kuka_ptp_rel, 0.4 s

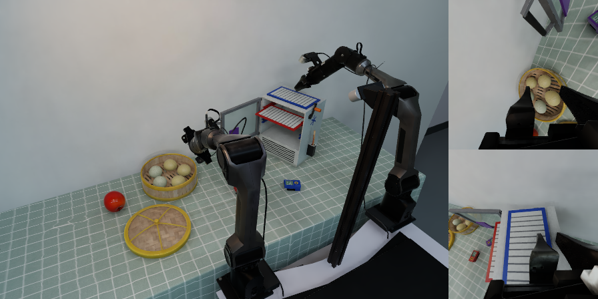R joints -3 107 -109 23 59 -24, 502 -242 304, 63 32 -71, 35 -93 -11, 31. L joints -6 90 -59 -5 14 74, 445 256 185, 74 -8 -66, -65 -29 -70, 62. Camera -441 580 841, 73 -37 -58, -45 -89 0

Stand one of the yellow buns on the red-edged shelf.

R: GRIP(31.7)
L: PTP_REL {A1 6.88, A2 7.12, A3 -6.69, A4 -15.41, A5 13.06, A6 9.01}
L: GRIP(62.9)
